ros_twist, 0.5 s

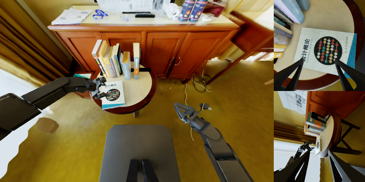R 357 -198 153, 80 57 -17, 6 -36 -93, 50. L 505 253 79, 28 -47 -83, -92 -37 -11, 88. Base. Camera 218 28 565, 49 -1 -87, 0 -100 1

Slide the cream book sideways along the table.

right_twist: {linear: {x: 0.000, y: 0.000, z: 0.000}, angular: {x: 0.00, y: 0.00, z: 0.00}}
right_gripper: {position: 0.050}
left_twist: {linear: {x: -0.007, y: 0.142, z: -0.030}, angular: {x: 0.35, y: 0.35, z: -0.32}}
left_gripper: {position: 0.090}
cmd_vel: {linear: {x: 0.000, y: 0.000}, angular: {z: 0.000}}
